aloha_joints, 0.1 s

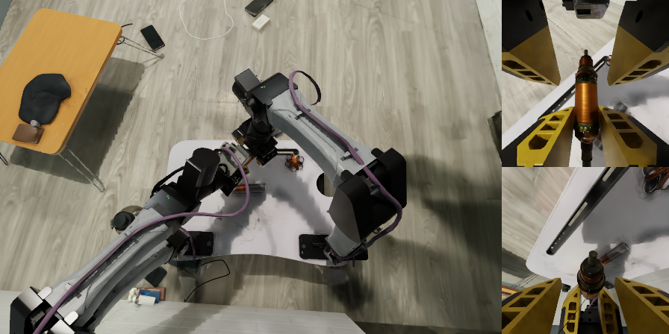R joints 36 109 92 -74 -17 82, 257 21 118, -19 23 -95, -72 -70 -3, 66. L joints -34 53 25 -13 8 7, 223 52 105, 54 -54 -65, -71 -71 0, 29. Camera 55 5 717, 26 2 -97, 3 -100 -2
[-0.587, 0.929, 0.430, -0.224, 0.148, 0.130, 0.31, 0.628, 1.911, 1.611, -1.291, -0.302, 1.425, 0.70]

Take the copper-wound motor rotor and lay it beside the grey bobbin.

[-0.589, 0.930, 0.430, -0.232, 0.142, 0.126, 0.00, 0.650, 1.923, 1.577, -1.270, -0.316, 1.449, 0.70]
